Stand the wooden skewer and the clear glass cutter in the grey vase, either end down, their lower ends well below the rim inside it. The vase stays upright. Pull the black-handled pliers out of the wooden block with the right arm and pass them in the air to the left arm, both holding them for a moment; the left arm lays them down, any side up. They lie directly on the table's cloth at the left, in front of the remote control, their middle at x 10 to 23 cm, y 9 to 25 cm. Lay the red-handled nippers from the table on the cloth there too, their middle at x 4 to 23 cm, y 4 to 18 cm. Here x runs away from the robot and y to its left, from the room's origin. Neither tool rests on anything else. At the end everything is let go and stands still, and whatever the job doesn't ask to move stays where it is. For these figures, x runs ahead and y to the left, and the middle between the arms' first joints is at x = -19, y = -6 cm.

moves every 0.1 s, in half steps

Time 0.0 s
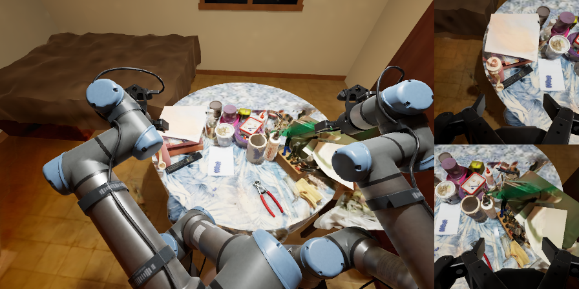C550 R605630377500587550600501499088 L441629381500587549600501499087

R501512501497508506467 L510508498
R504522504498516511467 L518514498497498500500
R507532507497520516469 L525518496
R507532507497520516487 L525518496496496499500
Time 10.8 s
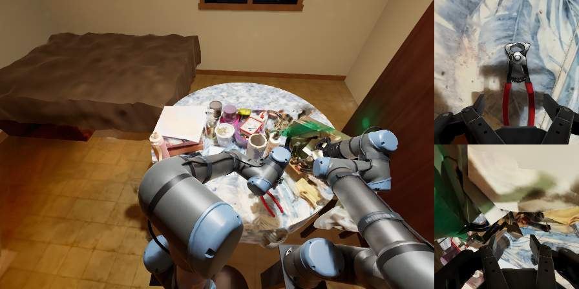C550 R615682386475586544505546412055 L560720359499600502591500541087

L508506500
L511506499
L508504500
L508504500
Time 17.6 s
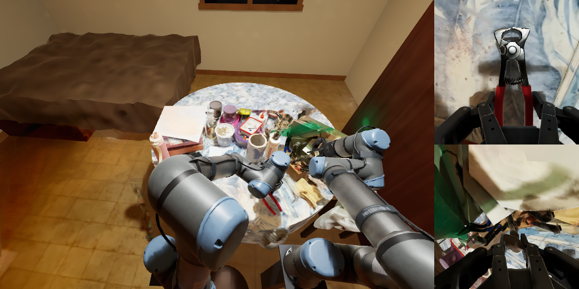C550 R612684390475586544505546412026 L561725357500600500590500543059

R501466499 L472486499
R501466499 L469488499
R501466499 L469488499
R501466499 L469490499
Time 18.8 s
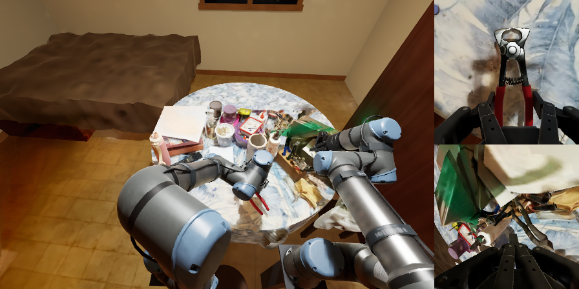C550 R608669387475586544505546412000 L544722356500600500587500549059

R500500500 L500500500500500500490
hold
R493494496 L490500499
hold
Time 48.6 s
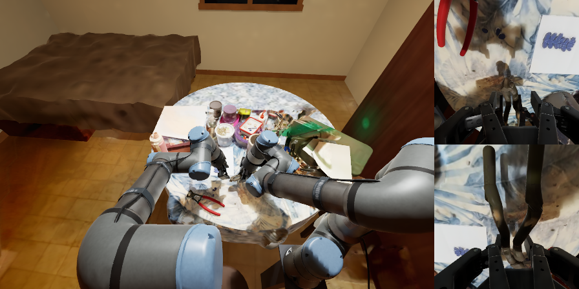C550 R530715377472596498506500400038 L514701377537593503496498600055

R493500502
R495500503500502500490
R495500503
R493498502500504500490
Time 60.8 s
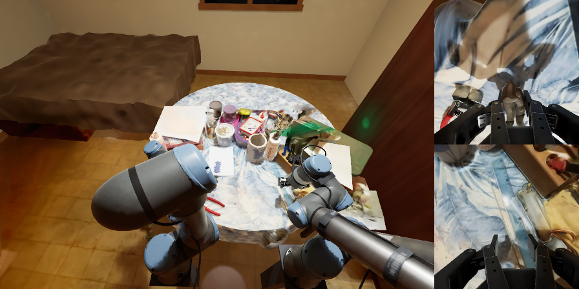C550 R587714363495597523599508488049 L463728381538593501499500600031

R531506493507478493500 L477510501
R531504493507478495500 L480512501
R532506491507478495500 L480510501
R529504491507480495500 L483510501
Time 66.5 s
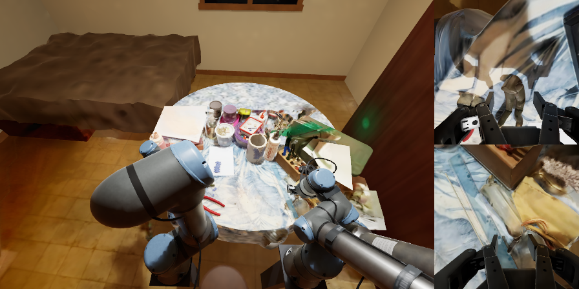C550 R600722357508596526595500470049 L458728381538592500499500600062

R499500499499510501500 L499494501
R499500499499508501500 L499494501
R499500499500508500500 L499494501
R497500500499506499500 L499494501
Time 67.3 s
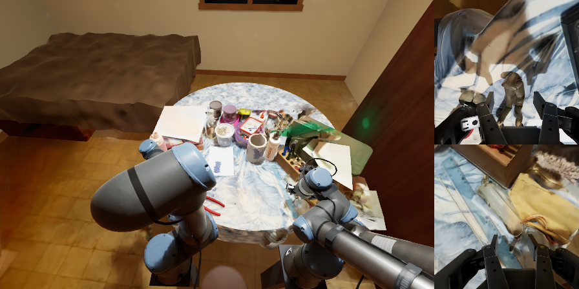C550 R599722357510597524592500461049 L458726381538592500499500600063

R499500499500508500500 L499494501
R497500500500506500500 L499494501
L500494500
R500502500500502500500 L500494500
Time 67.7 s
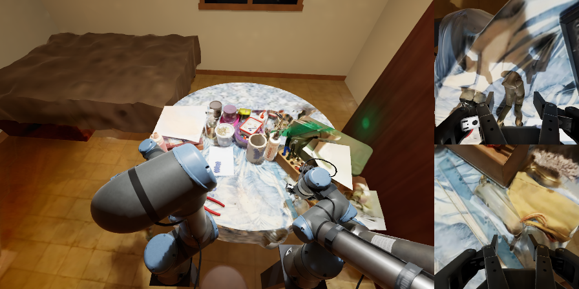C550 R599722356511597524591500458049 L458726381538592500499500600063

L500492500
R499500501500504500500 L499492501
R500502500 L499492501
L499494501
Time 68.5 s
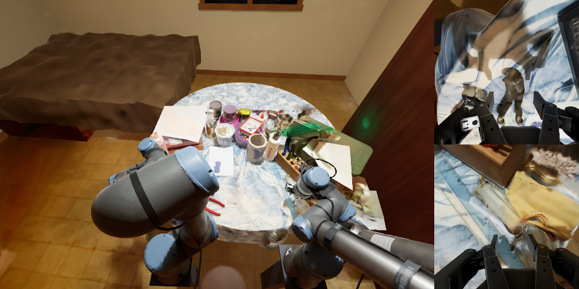C550 R599723357511597523590500456049 L459724380538592500499500600063

L499494501
R500504500 L499492501
L500492500
R501504501 L500492500
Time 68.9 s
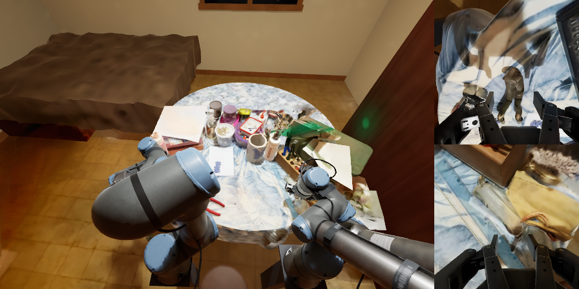C550 R599723357511597523590500456049 L459722380538592500499500600063

L500494500
L499496501
R500502500 L499496501
R500504500 L500494500
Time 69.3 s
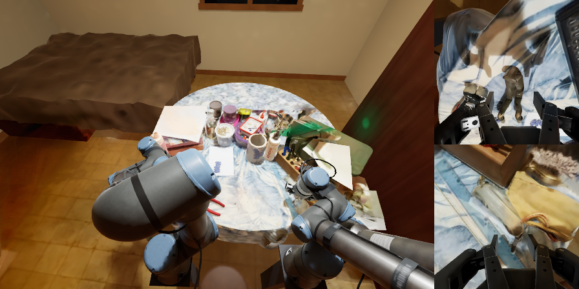C550 R599723357512597523590500456049 L459722380538592500499500600063

R500504500 L500492500
R500504500 L500492500
R500504500 L500494500
L500494500
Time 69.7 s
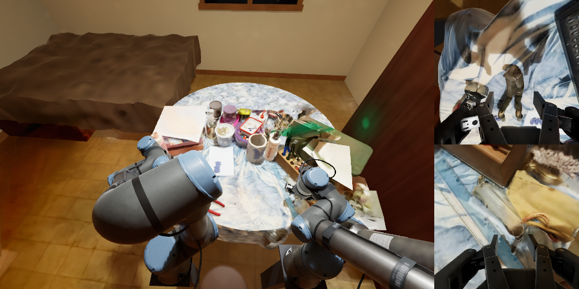C550 R599724357512597523590500456049 L459721380538592500499500600063

R501502501 L499494499
R501502501 L499494499
L499494499
R500502500 L500496500
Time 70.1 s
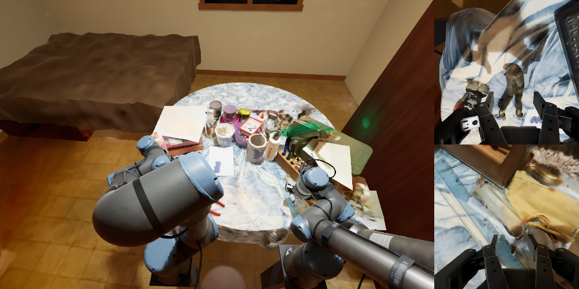C550 R599724357512597523589500455049 L459720380538592500499500600063

L500494500
R500504500 L500494500
L499494499
R500504500 L499494499
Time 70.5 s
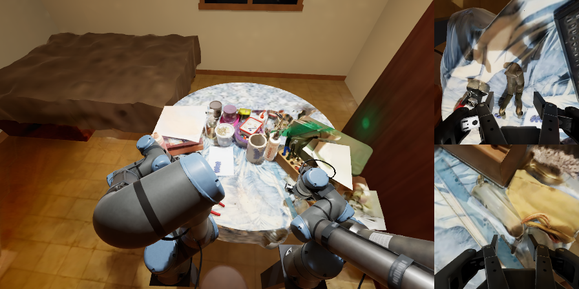C550 R599725357512597523589500455049 L459719380538592500499500600063

R501504501 L499494499
L500494500
L500496500
L499494499
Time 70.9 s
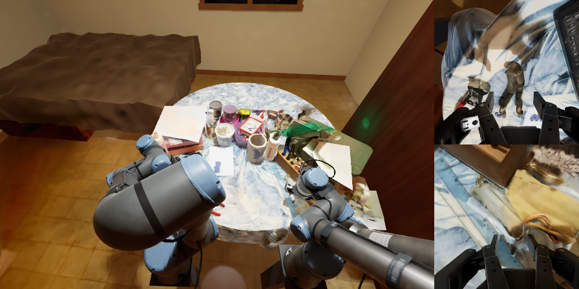C550 R599725357512597523589500455049 L459718379538592500499500600063

R500502500 L499494499
R500504500 L499494499
L499494499
R500504500 L499494499
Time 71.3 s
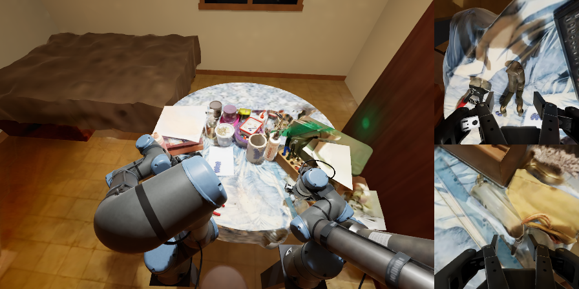C550 R599726357512597523589500455049 L459717379538592500499500600063

L499494499
L500496500
R501502501 L499494499
L499494499
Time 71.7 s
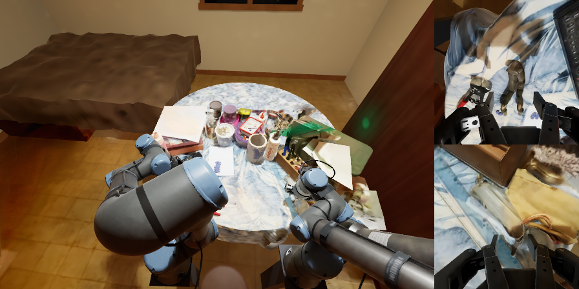C550 R599726357512597523589500455049 L459716379538592500499500600063

R501504501 L499494499
L500494500
L499494499
R500502500 L499494499
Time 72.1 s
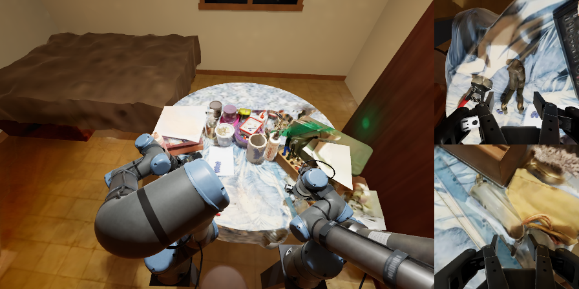C550 R599726358512597523589500455049 L459715379538592500499500600063

R500504500 L499494499
L500494500
R500502503 L499494499
R500502503 L499494499
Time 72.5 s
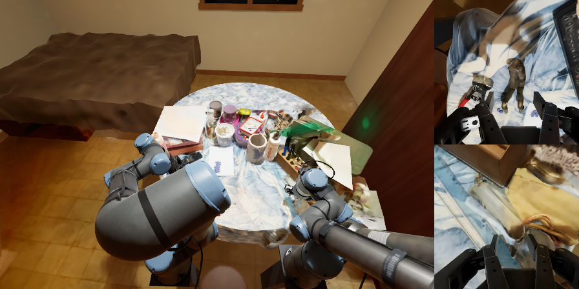C550 R600727358512597523589500455049 L459715378538592500499500600063

L499494499
R499502501 L500494500
L499494499
R500502500 L499494499
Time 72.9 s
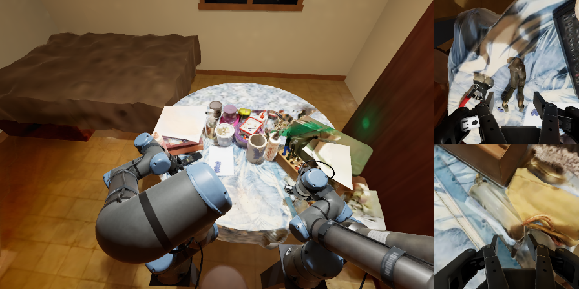C550 R599727358512597523589500455049 L459714378538592500499500600063

R500502500 L499494499
R500504500 L500496500
L499494499
R501502501 L499494499
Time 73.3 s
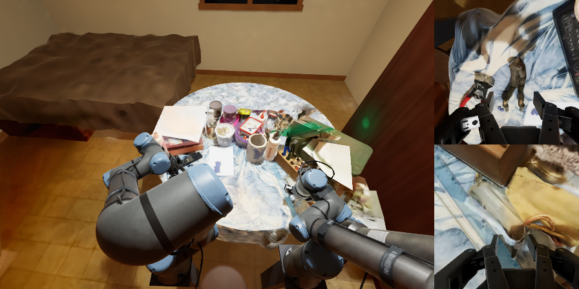C550 R599728358512597523589500455049 L459713378538592500499500600063

R501502501 L499494499
L499494499
R499502501 L499494499
R500504500 L499494499
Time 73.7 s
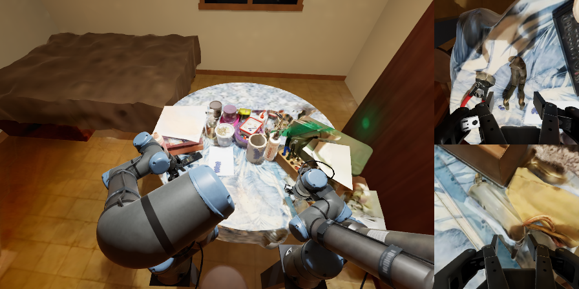C550 R600728358512597523590500455049 L459712377538592500499500600063

R500504500 L500494500
L499494499
R501502501 L499494499
L500496497
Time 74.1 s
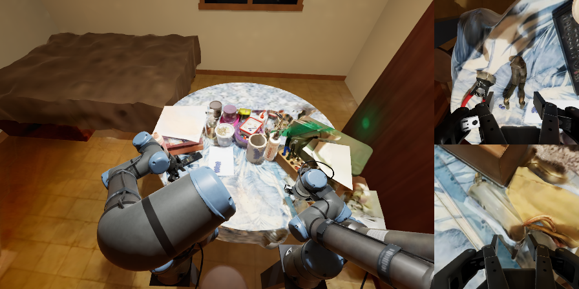C550 R600728358512597523589500455049 L459711377538592500499500600063

R501504501 L501494499
L499494499
L499494499
R500502500 L499494499
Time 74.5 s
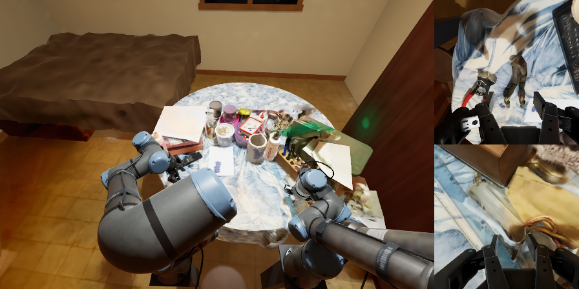C550 R600729358512597523589500455049 L459710377538592500499500600063

R500504500 L500494500
L500494500
L499496499
R501502501 L499494499
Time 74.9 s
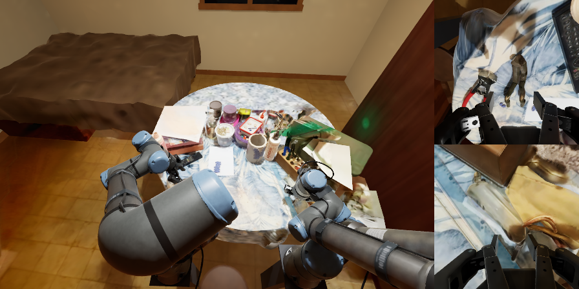C550 R600729358512597523589500455049 L459709377538592500499500600063

L499494499
R501504501 L499494499
L500494497
L499494499
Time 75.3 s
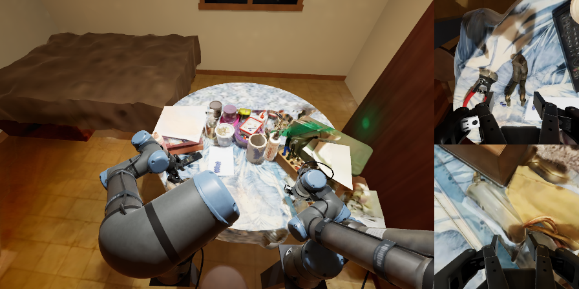C550 R600730358512597523589500455049 L459708376538592500499500600063

R500502500 L499494499
L499496499
R500504500 L499494499
R499504501 L500494500
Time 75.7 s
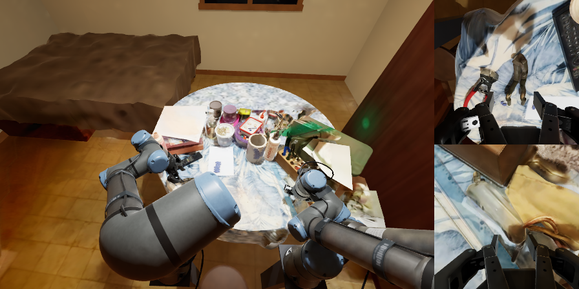C550 R600730358512597523589500455049 L458707376538592500499500600063

L499494499
L500494497
R501502501 L499494499
L500494500
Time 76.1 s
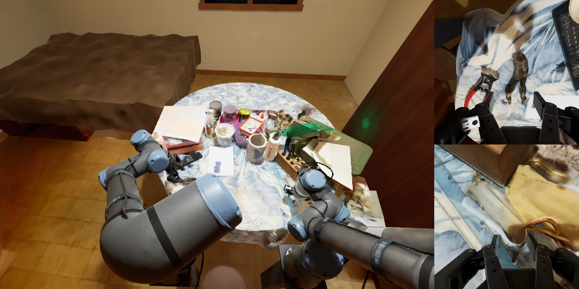C550 R600731359512597523589500455049 L459707376538592500499500600063

R500504500 L499494499
L499494499
R499502501 L499494499
R497500503 L500494500
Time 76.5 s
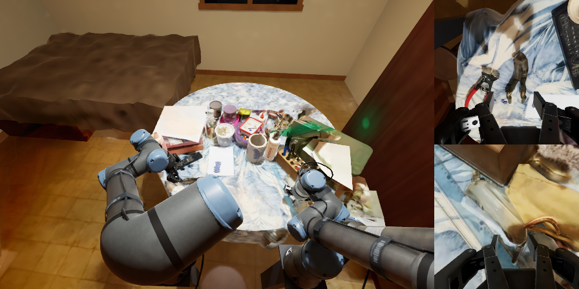C550 R600731358512597523590500455049 L458706375538592500499500600063

L500494497
R496500502 L499494499
R496500502 L499494499
R496500502 L499494499
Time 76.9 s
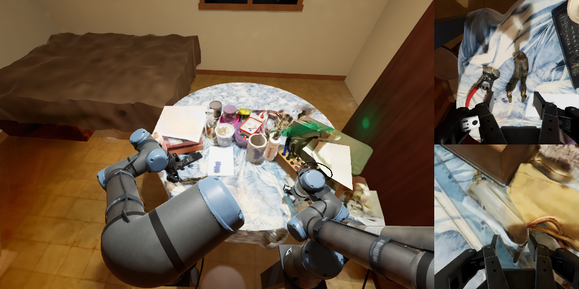C550 R599731359511597523590500455049 L458705375538592500499500600063

R496500502 L499494499
L499496499
R497500503 L500496500
R497500503 L499494499
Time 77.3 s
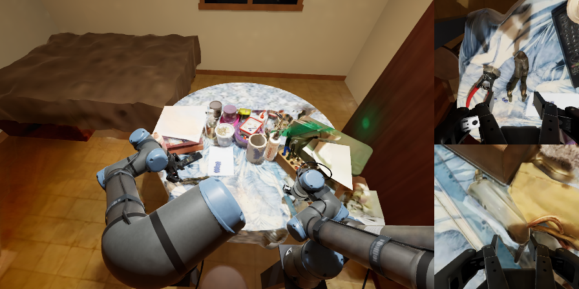C550 R599731359512597523590500455049 L458704375538592500499500600063

R495500503 L499494499
R495500503 L499494499
R495500503 L501494499
R495498503 L500494497
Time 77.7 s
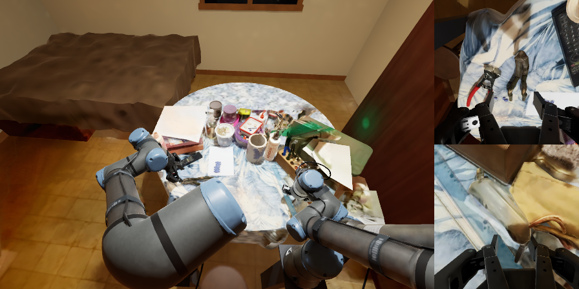C550 R598731359512597523590500455049 L459703374538592500499500600063

R495498503 L499494499
R496498502 L499496499
R497500503 L500494500
R495500503 L499494499
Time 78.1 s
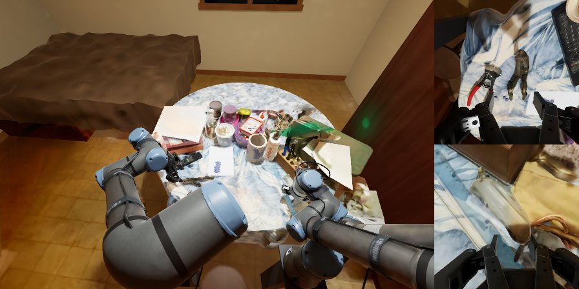C550 R597731359512597523590500455049 L458702374538592500499500600063

R495500503 L499494499
R495498503 L499494499
R497498503 L499494499
R495498503 L499494499
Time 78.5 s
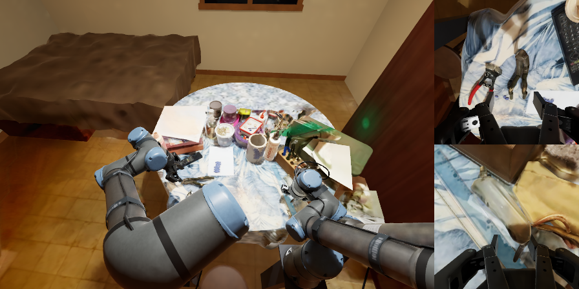C550 R597731359512597523590500455049 L458701374538592500499500600063

R495500503 L499494499
R495500503 L500494500
R497500503 L500494500
R495498503 L500494497
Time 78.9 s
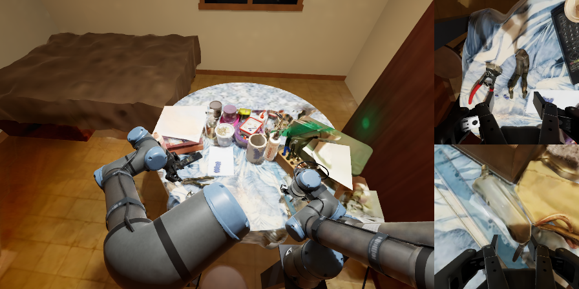C550 R596731360512597523590500455049 L458700374538592500499500600063

R495498503 L500494497
R495498503 L499494499
R496498504 L499494499
R496500504 L499494499
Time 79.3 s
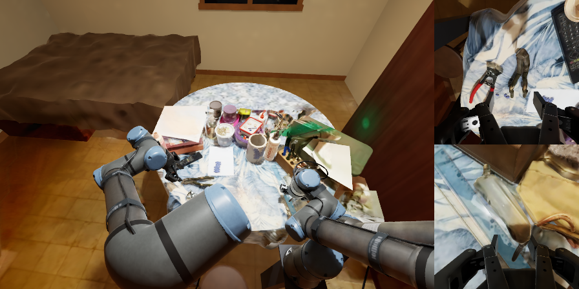C550 R595731360512597523590500455049 L458699373538592500499500600063

R495500503 L499494499
R496500502 L500496500
R496498502 L499496499
R497498503 L500494497
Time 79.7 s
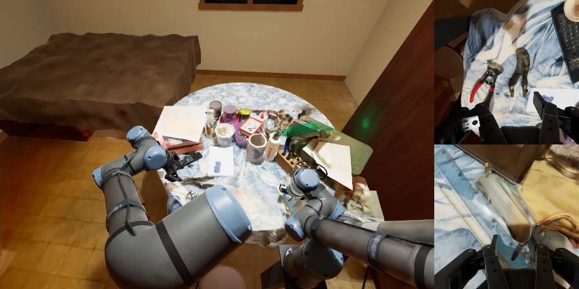C550 R595731360512597523590500455049 L458699373538592500499500600063

R495500503 L500494497
R495500503 L499494499
R495500503 L499494499
R496498504 L499494499
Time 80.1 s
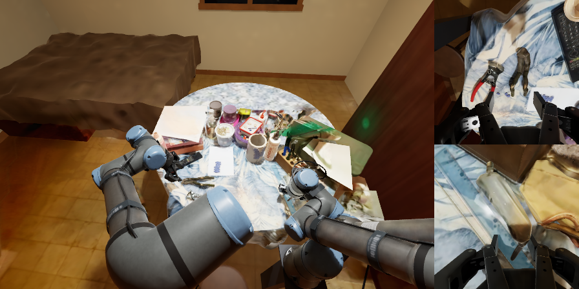C550 R594731360512597523590500455049 L458698372538592500499500600063

R495498503 L500494500
R495500503 L500494500
L500496500
hold
